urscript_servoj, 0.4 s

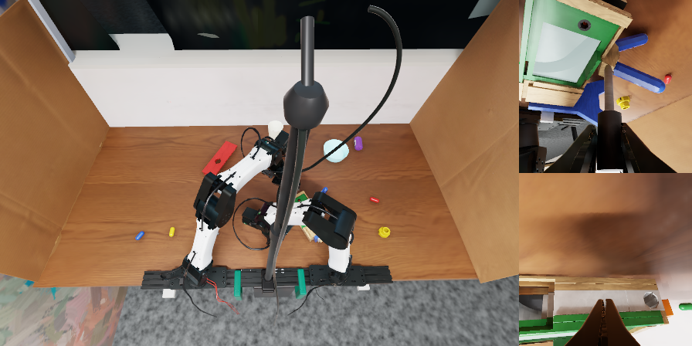R joints 62 106 55 -51 41 -69, 223 -87 39, 48 -46 -74, 71 70 3, 0. L joints -40 118 104 -58 35 -96, 302 -118 162, -16 -60 -78, 80 -54 26, 13. Camera -184 42 995, 55 -2 -84, -2 -100 1
servoj([1.0764, 1.8529, 0.9663, -0.8982, 0.7107, -1.2117]) # right
rq_move(255) # right
servoj([-0.6930, 2.0667, 1.8227, -1.0117, 0.6186, -1.6786]) # left
rq_move(218) # left

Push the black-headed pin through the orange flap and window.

servoj([1.0630, 1.8245, 0.9287, -0.8853, 0.7438, -1.2471]) # right
servoj([-0.7128, 2.1404, 1.7565, -0.9394, 0.6336, -1.7149]) # left
rq_move(255) # left
